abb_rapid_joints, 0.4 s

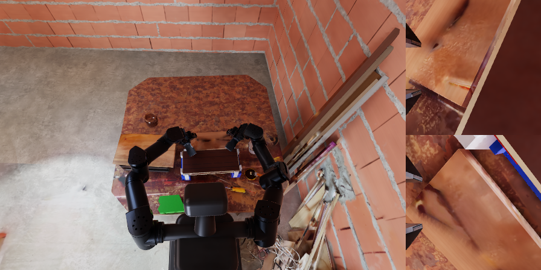R joints -51 -26 42 -54 61 -37 53, 629 -212 48, 41 18 -89, 51 77 39, 53. L joints -73 21 -95 -56 -34 -18 -39, 622 66 39, 41 -26 -88, -30 87 -39, 53. Camera -90 4 1328, 49 -1 -87, -4 -100 -1
T_ROB_R: MoveAbsJ [-50.8,-26.3,41.6,-53.7,61.5,-37.0,53.3], vmax, fine, tool0;
T_ROB_R: g_MoveTo 52.7;
T_ROB_L: MoveAbsJ [-72.9,21.1,-95.4,-55.9,-33.5,-18.2,-38.8], vmax, fine, tool0;
T_ROB_L: g_MoveTo 53.2;

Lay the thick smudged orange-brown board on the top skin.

T_ROB_R: MoveAbsJ [-50.7,-25.0,42.7,-51.0,63.2,-36.5,50.6], vmax, fine, tool0;
T_ROB_R: g_MoveTo 53.8;
T_ROB_L: MoveAbsJ [-72.5,20.4,-95.6,-54.9,-33.6,-18.1,-38.5], vmax, fine, tool0;
T_ROB_L: g_MoveTo 54.5;
